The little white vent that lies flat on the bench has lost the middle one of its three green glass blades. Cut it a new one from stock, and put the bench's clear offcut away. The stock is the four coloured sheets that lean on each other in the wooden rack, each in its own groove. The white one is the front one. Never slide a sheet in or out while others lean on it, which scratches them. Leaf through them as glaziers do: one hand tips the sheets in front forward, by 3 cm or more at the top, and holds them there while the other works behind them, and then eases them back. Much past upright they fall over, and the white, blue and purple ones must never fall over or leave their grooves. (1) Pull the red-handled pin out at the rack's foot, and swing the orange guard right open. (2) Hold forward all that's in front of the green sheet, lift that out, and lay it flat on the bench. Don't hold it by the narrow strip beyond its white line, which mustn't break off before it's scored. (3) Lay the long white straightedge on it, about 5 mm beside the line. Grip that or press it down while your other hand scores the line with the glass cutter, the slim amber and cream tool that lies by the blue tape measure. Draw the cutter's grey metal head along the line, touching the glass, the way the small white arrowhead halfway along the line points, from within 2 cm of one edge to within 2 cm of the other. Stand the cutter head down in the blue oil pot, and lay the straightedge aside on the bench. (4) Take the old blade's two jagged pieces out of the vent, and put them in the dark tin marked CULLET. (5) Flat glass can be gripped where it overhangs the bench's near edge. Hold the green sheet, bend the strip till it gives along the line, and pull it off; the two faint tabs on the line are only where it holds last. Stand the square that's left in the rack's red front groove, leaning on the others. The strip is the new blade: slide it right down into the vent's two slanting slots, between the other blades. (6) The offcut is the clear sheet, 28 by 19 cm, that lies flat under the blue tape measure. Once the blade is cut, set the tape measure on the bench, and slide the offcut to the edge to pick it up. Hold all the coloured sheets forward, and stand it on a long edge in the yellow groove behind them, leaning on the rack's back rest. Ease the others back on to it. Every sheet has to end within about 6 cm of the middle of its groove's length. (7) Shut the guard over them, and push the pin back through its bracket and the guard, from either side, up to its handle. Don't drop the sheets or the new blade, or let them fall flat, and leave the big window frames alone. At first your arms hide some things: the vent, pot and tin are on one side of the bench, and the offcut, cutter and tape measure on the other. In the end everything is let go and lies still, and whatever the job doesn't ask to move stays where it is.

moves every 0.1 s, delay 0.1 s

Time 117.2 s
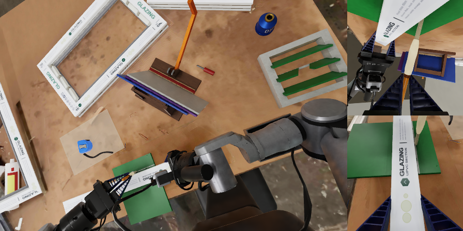C577 R458669208435571473462500593053e564615248 L431645209563548561425518563013e394554138

L506503499
L506502499
L507502500
L508502501
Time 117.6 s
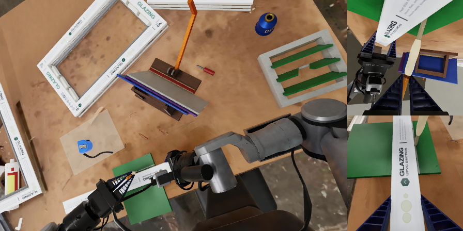C577 R458669208435571473462500593053e564615248 L433645210562549561424518563013e394554138

L509501501
L508501500
L505500499
L503500499
